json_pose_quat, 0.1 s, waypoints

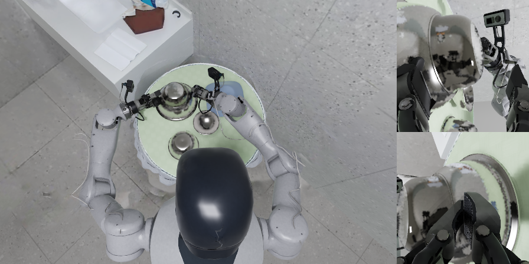R 622 52 67, 57 71 -42, 11 -57 -82, 0. L 572 202 105, 50 -86 -8, -16 -19 97, 82. Camera 43 14 1142, 32 1 -95, 0 -100 -1
{"right": {"position": [0.622, 0.052, 0.067], "rotation": [0.456, -0.837, 0.091, -0.290], "gripper": 0.000}, "left": {"position": [0.572, 0.202, 0.105], "rotation": [0.628, 0.728, 0.108, 0.254], "gripper": 0.082}}

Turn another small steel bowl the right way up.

{"right": {"position": [0.620, 0.055, 0.066], "rotation": [0.452, -0.838, 0.090, -0.290]}, "left": {"position": [0.572, 0.198, 0.106], "rotation": [0.627, 0.728, 0.108, 0.254], "gripper": 0.081}}
